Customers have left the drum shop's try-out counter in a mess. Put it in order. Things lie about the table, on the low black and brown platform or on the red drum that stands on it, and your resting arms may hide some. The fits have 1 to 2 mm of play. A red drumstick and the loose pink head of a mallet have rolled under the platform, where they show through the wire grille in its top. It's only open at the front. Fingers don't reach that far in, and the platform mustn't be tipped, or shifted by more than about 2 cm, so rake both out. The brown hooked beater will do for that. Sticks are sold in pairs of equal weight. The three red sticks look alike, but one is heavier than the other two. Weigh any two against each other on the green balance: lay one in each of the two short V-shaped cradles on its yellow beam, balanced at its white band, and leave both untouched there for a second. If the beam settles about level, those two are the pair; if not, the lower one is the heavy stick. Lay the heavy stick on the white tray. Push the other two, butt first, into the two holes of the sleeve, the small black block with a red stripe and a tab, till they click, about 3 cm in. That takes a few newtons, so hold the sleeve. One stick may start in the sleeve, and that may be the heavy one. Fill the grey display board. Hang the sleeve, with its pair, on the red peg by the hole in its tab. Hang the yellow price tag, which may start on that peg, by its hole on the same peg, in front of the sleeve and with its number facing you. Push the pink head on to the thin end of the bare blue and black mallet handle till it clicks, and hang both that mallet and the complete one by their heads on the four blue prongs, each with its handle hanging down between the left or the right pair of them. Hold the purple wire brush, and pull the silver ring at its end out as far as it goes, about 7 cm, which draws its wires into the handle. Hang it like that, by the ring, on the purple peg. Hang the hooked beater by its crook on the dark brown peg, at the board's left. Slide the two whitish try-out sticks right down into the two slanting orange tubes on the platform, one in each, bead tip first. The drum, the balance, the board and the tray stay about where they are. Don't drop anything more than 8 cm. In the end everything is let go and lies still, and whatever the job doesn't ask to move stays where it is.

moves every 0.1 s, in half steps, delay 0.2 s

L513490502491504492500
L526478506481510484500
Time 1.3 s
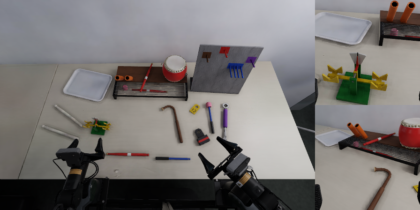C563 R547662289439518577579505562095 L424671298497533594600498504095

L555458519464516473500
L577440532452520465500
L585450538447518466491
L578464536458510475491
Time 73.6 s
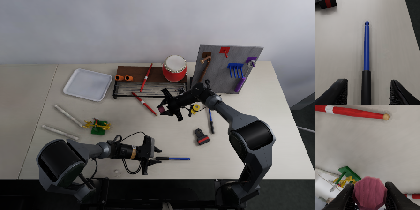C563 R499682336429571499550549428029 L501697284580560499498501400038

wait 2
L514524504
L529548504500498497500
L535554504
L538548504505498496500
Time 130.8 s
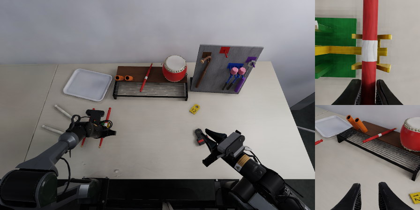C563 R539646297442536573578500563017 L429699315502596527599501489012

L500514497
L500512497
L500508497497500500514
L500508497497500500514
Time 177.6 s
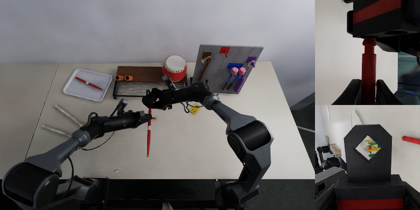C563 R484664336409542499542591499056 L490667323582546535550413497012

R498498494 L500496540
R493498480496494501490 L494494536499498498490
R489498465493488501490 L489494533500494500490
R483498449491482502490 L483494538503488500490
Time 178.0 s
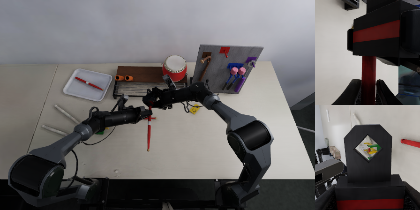C563 R484664337410543501543590499056 L490667327582546534550413497012

R481500440488478502490 L480494541503486500490
R484502450491482502490 L483496533501488502490
R484502450491482502490 L483496533501488502490
R484502448490482501490 L482496534501488502490
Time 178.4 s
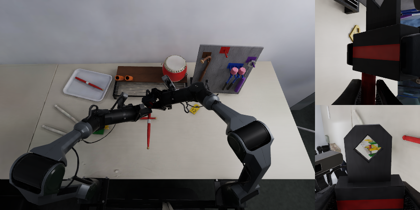C563 R484663336409542499542591499056 L490666329582546535549413498012

R484502448490482501490 L483496533503490500490
R484502448491482502490 L483496533503490500490
R486502459493486501490 L488496526503492500490
R490502467493488501490 L490498522501494502490
R491502471493490501490 L491498521
R492502475494492500490 L493498516500496500490
R494502481496494501490 L496500514
R497502487496496501490 L498500510500498500490
R498502491497498500490 L498500507500500500490
R499502496 L501500504
R499502496 L501500504
R499502496 L500500506
R499502496 L498500507
R499502496 L498500507
R499502496 L498500507
R499502496 L498500507
R499500496 L498500507
R499500496 L498500507
R499502496 L500500506
R498502494
R498502494
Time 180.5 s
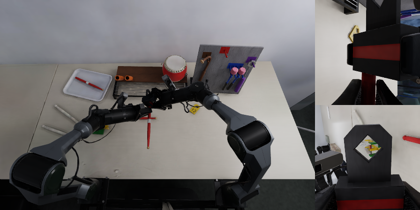C563 R484663336409542499542591499056 L490666329582545535549413497012

R499504493
R498504494
R499504493
R498504491
R496502493
R496502493
R498502491
R498504491
R498504491
R498504491
R498504491
R498504491
R498502491
R496502493
R496502493508494501490 L500500500500502500514
R498502494518490500490 L499500498500502500511
R498502494537482500490 L499500498500502500508
R502504506550482500490
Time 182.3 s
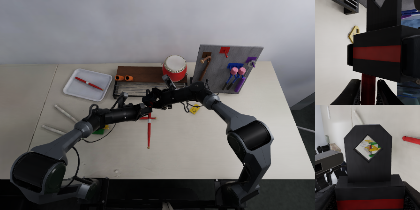C563 R483663335409542497542591503056 L490666330582546535549413498022

R503504510558478500490
R505506512560478499490 L500496497
R505506512564478498490 L490492495
R505508512564476498490 L482488494
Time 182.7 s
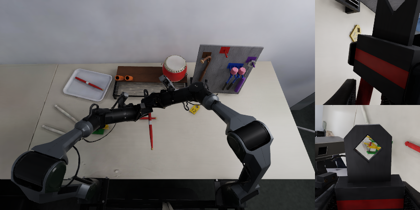C563 R483662335409541497538587532056 L490667329582546534550413498022

R505508512558480498490 L463476487
R505510509548484498490 L445466481
R505510509534490497490 L439472484493490501500
R505510509524494498490 L441484487484484503500
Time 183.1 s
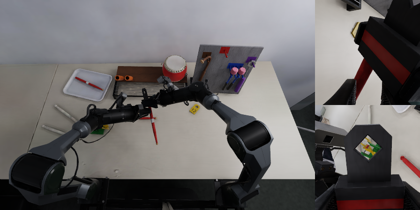C563 R483662335409542498532572561056 L486665327582547533550414497022

R506512508515498495490 L449510499470470507500
R506512508507500496490 L456532506458462509500
R506510510505502496490 L461546512451458513500
R506510513505504496490 L465548514449456514500
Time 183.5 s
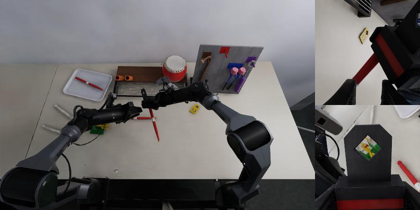C563 R483662335409542497528567569056 L477665328575554538552416517022

R506510513505504496490 L466548516452458515507
R507508515505506496490 L470550515452460515507
R506508516505506496490 L469550513455460515507
R506508516505506496490 L470550515455460515500
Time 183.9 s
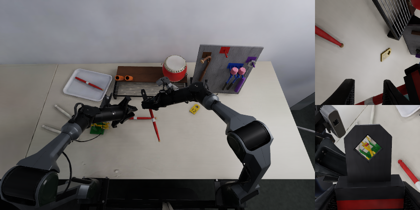C563 R483662334409542496528567569056 L470673331561570538548430552029

R506508516503506497490 L469550513455460515500
R506508516503506497490 L468550514452460515500
R506508516503506497490 L466552513449458514506
R507508518506506498490 L468554509446458514506
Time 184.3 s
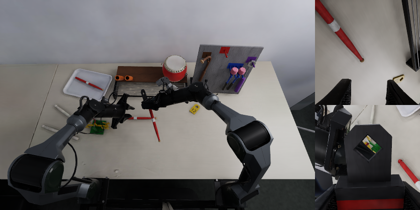C563 R483663334409542496528567569056 L464681335546583532536450579032

R506508516505506496490 L467556504442456515505
R506508516503506497490 L467556504442456515500
R506508516503506497490 L469548503449462514500
R506508516503506497490 L473538499458468512500
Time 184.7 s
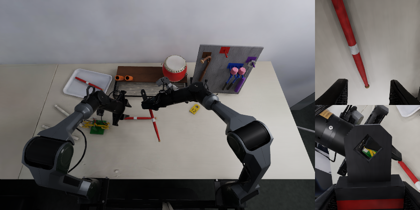C563 R483663334409542496528566569056 L459690339534593516516478596039

R506508516503506497490 L478526495471478509500
R506508516503506497490 L484516493480486507500
R507508515503506497490 L489508491488494505500
R506508513503506497490 L494504490493498504500
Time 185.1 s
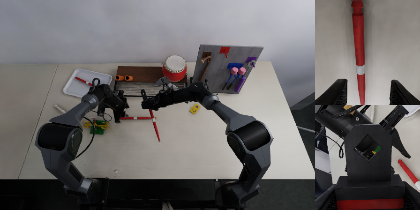C563 R483663334409542496528566569056 L456695340528596504502496600039

R503506510 L494502490
R504504507 L497500490
R504504507 L497500490
R504504507 L497500490
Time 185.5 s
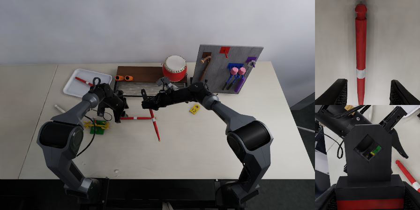C563 R483663335410543498529566570056 L456696340527596503500497600039

R504504507 L497500490
R502504506 L497502490
R502504506 L497500490
R502502506 L498500491
R502502506 L496500493
R501502504 L498500494
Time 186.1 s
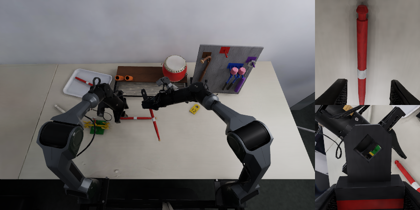C563 R483663335410543498530565570056 L455696339527596502500498600039

R501502504 L498500494
R501502504 L498500494
R501502504 L496500493
R502502506 L496500493
R503502503 L498500494
L499500496
L499500496
L499500496
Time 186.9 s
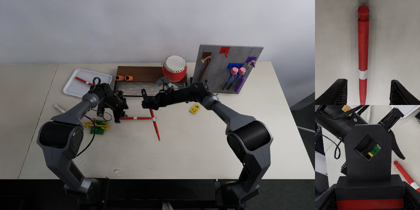C563 R483664336410543499530565570056 L455696339526596501501499600039

L499500496
L499500496
L499500496
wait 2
L503530495
L508558494
L510572494
L514572498500500497500
L518560503
L518552503
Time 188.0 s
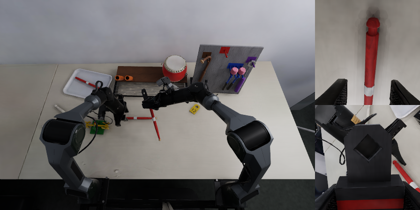C563 R483664336410543499530565570056 L455705337526597499500501600039

L515534503
L511518501
L510508502503502500461
L508506501503500500461
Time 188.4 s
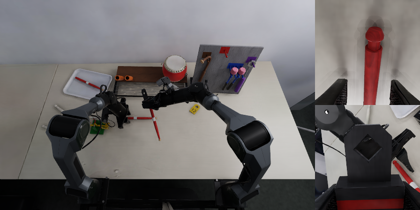C563 R483664336410543499530565570056 L456711337526596499500501600039

L508506501502500499476
L507506499500502500489
L507506499500502500489
L507506499500502500489
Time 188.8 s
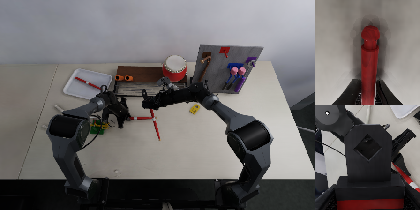C563 R483664336410543499530565570056 L456711337526596500500500600012

L507490502
L507474502
L503448503504502502490
L498426504511504504490
L481424508526510512490
L465434511539516522490
L455442512552522530490
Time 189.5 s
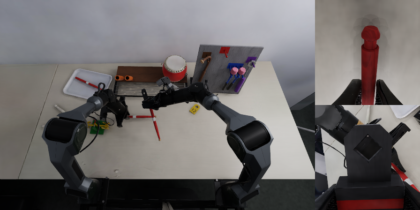C563 R483664336410543499530565570056 L455702338524597504501496600012

L452448515561528532490
L459442517566532531490
L469436516569536528490
L486428512569542525490
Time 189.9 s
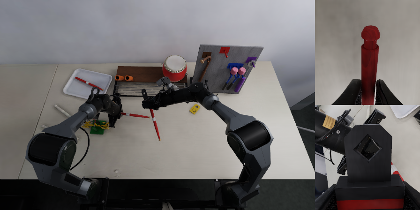C563 R483664336410543499530565570056 L446693338510595528517470594012

L498424507569544523490
L515422495567548520490
L527422488567550517490
L540424473564554514490
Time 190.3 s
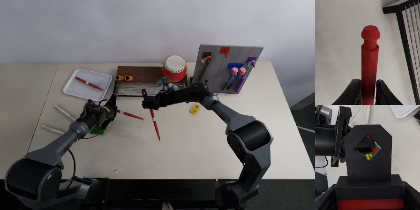C563 R483664336410543499530565570056 L443682338507581558543445572012

L551426464562556511490
L565432447560560509490
L570438435557562509490
L581450426553566507490
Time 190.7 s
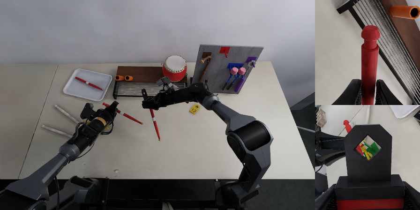C563 R483664336410543499530565570056 L449671332522560577562431536012

L589458422549568505490
L603476430538570504490
L613488438527572504490
L624508455514572504490
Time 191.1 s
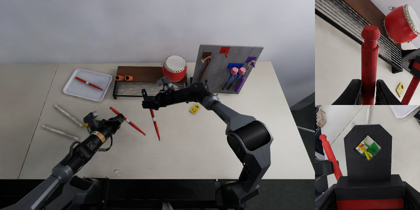C563 R483664336410543499530565570056 L461666321547542578571430495012

L630528468503574503490
L629544479493570501490
L623550487489566499490
L594532496492548497490
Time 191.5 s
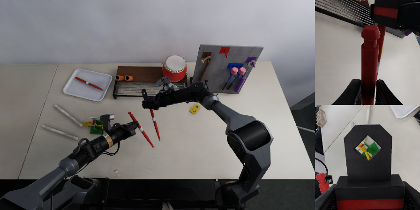C563 R483664336410543499530565570056 L480672315571544555566432468012

L568514505496532495490
L539494509500516494490
L523484512500510494490
L515480508502506493490
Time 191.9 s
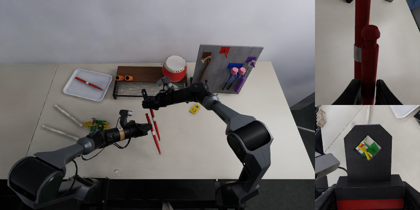C563 R483664336410543499530565570056 L491678316580547538560431459012

L511480507500504494490
L507484505500504494490
L507486505500504494490
L505486503503502495490
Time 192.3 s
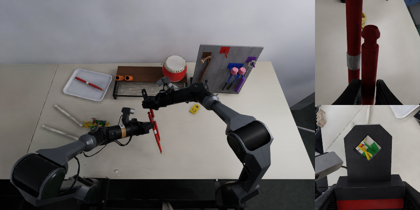C563 R483664336410543499530565570056 L492677317581547536558430459012

L507486502503502495490
L508488501503502495490
L508488501503502495490
L508488501503502495490
L508488501503502495490
L508488501503502495490
L508488501502502496490
L508488501500502494490
L507488502500502494490
